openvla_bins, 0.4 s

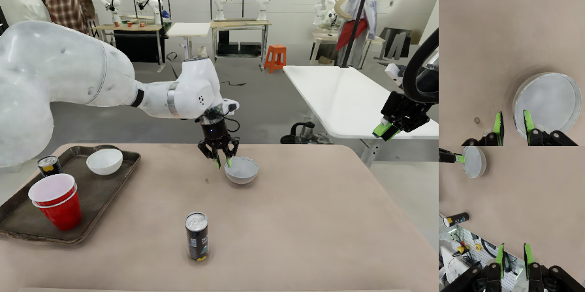R 412 -33 629, -54 75 39, 83 38 41, 30. L 15 57 832, 22 84 50, 96 -10 -27, 28. Camera 569, 1 -83 -55

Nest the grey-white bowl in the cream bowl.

128 128 128 128 128 128 91 130 133 132 128 127 130 0
